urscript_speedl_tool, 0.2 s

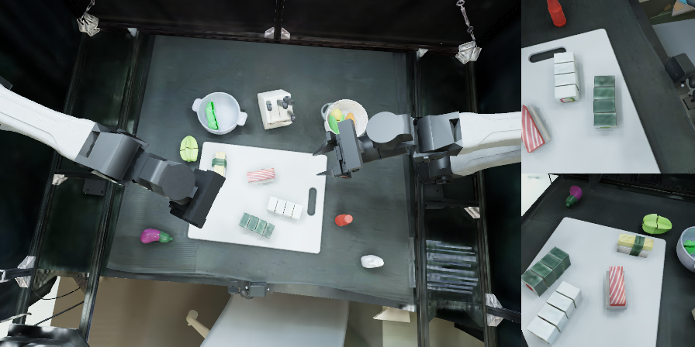R 148 688 174, -84 54 -11, -16 -5 99, 46. L -114 668 80, 60 75 -27, -41 0 -91, 57. Camera 827, 1 98 21, 100 -1 0

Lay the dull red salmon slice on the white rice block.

speedl(in_tool([0.000, 0.000, 0.000, 0.00, 0.00, 0.00]), a=5) # right
rq_move(97) # right
speedl(in_tool([-0.003, 0.000, -0.001, 0.00, 0.00, 0.00]), a=5) # left
rq_move(60) # left
